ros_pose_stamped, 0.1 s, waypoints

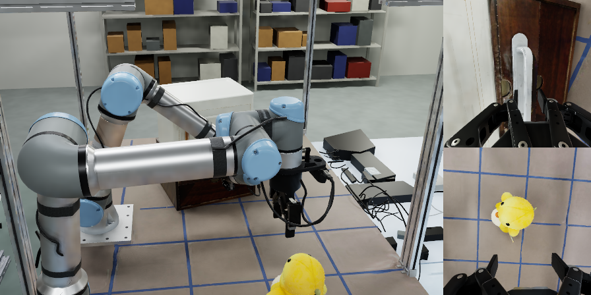R 535 -220 344, 1 -2 -100, 7 -100 2, 87. L 467 440 164, -23 88 -42, 11 -41 -91, 38. Camera 256 -1149 988, 12 90 -41, 99 -13 0
right_pose: {position: {x: 0.5347, y: -0.2203, z: 0.3441}, orientation: {x: 0.999, y: 0.037, z: 0.007, w: 0.012}}
right_gripper: {position: 0.0872}
left_pose: {position: {x: 0.4671, y: 0.4396, z: 0.1642}, orientation: {x: -0.836, y: -0.111, z: 0.069, w: 0.533}}
left_gripper: {position: 0.0375}

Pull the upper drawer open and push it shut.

left_pose: {position: {x: 0.4628, y: 0.4558, z: 0.1572}, orientation: {x: -0.836, y: -0.111, z: 0.069, w: 0.534}}
left_gripper: {position: 0.0000}
